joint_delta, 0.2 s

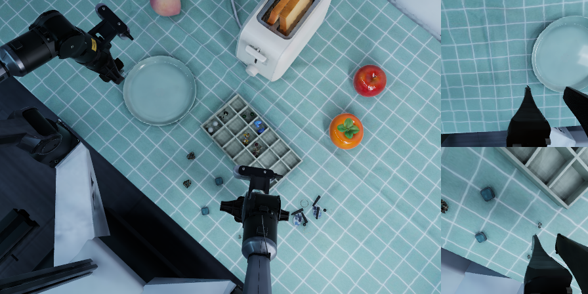R joints 33 85 -40 2 48 -2, 184 -172 49, 0 0 -100, 54 -84 0, 27. L joints -4 67 -44 0 60 -1, 217 281 130, 21 1 -98, -8 -100 -3, 48. Camera 113 -146 1030, 14 13 -98, 66 -75 -1

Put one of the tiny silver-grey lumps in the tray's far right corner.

R505505497502509496499 L535491530483469516502
